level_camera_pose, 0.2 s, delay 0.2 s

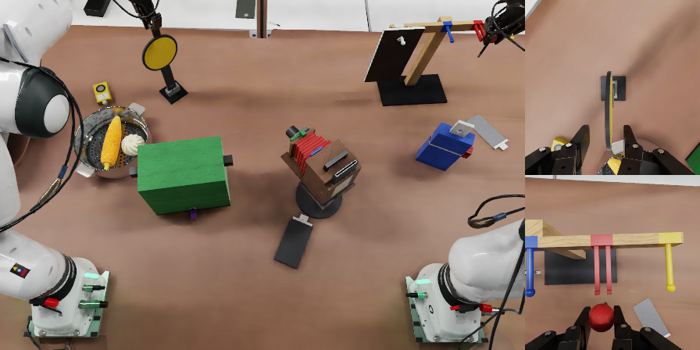R 663 775 787, -1 98 20, 100 -1 7, 28. L -322 800 844, 0 100 0, 66 0 -75, 40. Camera 1105, 1 91 42, 100 -1 0
R666694447499598520600499507028 L420700461500600500566500425040

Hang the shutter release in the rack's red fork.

R666694449499598520600500507000
